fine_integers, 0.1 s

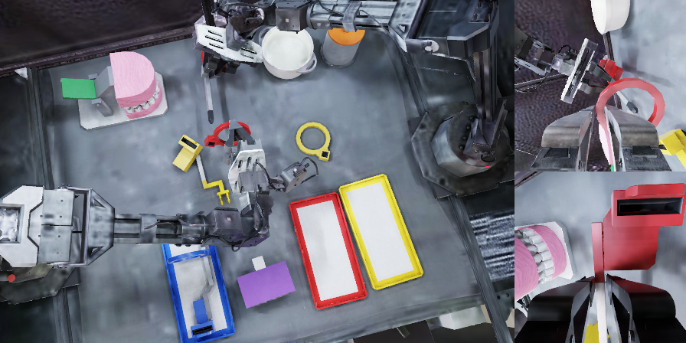R 286 31 64, 2 58 -81, -17 -80 -58, 9. L 124 4 132, 96 -7 -26, -24 20 -95, 8. Camera -159 20 887, 24 -5 -97, -23 -97 -1
28642,3128,6391,-25102,2197,492,880,12364,351,13208,-12034,15467,-10010,764

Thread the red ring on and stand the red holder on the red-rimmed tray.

28763,3316,7140,-24966,2143,399,0,12873,143,12193,-10712,14445,-10762,0
